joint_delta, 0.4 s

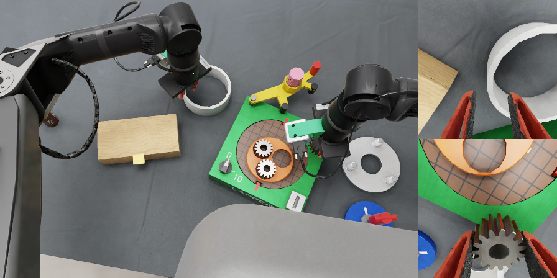R joints 29 152 -68 -13 -89 -17, 403 -134 119, 0 0 -100, 98 22 0, 42. L joints -27 158 -96 13 82 -110, 498 169 84, 0 0 -100, 74 -67 0, 27. Camera 160 73 787, 31 4 -95, 13 -99 0

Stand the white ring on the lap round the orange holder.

R484610493479477516486 L502502498502499500501
